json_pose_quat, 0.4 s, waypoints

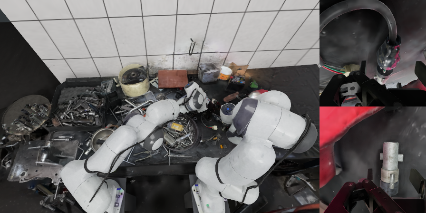R 366 -499 47, 13 -36 -92, -62 70 -36, 64. L 445 -435 38, -32 -63 -71, 61 -71 35, 78. Camera -94 -25 1127, 51 -1 -86, -4 -100 -2
{"right": {"position": [0.366, -0.499, 0.047], "rotation": [0.004, 0.336, -0.921, 0.196], "gripper": 0.064}, "left": {"position": [0.445, -0.435, 0.038], "rotation": [0.277, 0.886, 0.261, -0.264], "gripper": 0.078}}

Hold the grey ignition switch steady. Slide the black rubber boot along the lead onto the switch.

{"right": {"position": [0.373, -0.498, 0.031], "rotation": [-0.003, 0.340, -0.923, 0.180]}, "left": {"position": [0.443, -0.438, 0.029], "rotation": [0.269, 0.889, 0.266, -0.260]}}
